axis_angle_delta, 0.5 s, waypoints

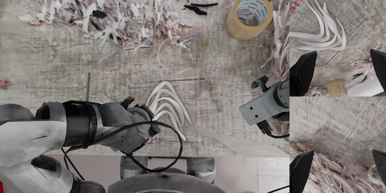R 219 -251 105, -1 0 -100, 87 50 -1, 79. L 189 55 138, 28 -4 -96, 73 66 18, 70. Camera 155 -3 704, 13 9 -99, 1 -100 -9

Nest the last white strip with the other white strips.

right position: 0.0 0.0 -0.1; rotation: -0.39 -0.04 -0.92 0.1; gripper: 8.0
left position: -1.1 4.1 3.3; rotation: 0.64 0.75 -0.19 2.5; gripper: 7.0
